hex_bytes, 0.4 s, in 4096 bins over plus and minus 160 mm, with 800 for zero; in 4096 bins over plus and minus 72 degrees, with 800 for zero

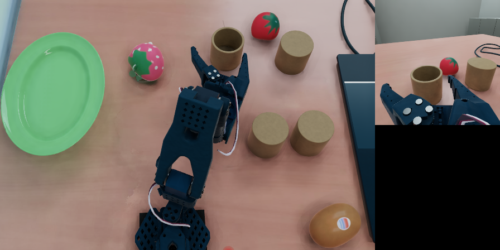R 80 585 426, 36 6 93, 93 1 -36, 78. Camera 650, 0 89 45, 100 0 0

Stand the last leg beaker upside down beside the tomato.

6AF7D39998117F87FB4DE
